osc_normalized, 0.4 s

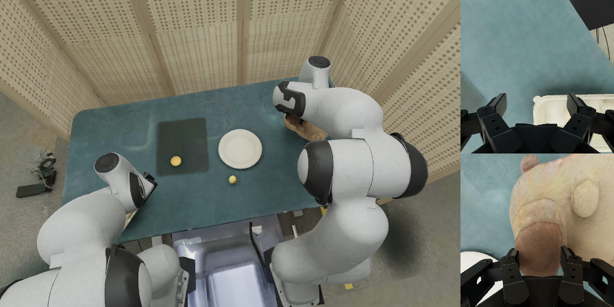R 563 -340 161, 1 2 -100, -53 -85 -2, 46. L 303 310 109, -1 1 -100, -82 57 1, 76. Camera 2 -19 1063, 43 -3 -90, -10 -100 -1

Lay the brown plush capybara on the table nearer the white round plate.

[-0.275, 0.141, -0.002, -0.004, 0.001, -0.004, 0.84, 0.057, -0.341, -0.011, 0.001, -0.007, 0.006, -0.68]
